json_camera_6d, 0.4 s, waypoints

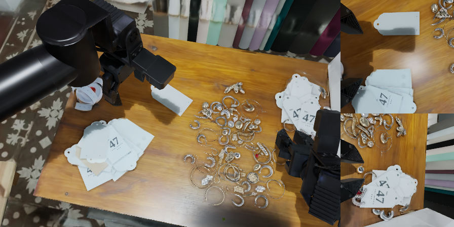R 296 55 772, 8 -32 94, 99 10 -5, 27. L -104 -57 780, -1 41 91, -60 73 -33, 78. Camera 786, 0 -41 -91
{"right": {"position": [0.296, 0.055, 0.772], "rotation": [0.080, -0.942, -0.327, 0.994, 0.102, -0.048], "gripper": 0.027}, "left": {"position": [-0.104, -0.057, 0.780], "rotation": [0.802, 0.547, -0.241, -0.597, 0.730, -0.332], "gripper": 0.078}}

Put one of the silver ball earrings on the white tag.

{"right": {"position": [0.295, 0.055, 0.779], "rotation": [0.086, -0.951, -0.298, 0.993, 0.105, -0.049], "gripper": 0.026}, "left": {"position": [-0.112, -0.055, 0.777], "rotation": [0.801, 0.546, -0.243, -0.598, 0.730, -0.332], "gripper": 0.079}}
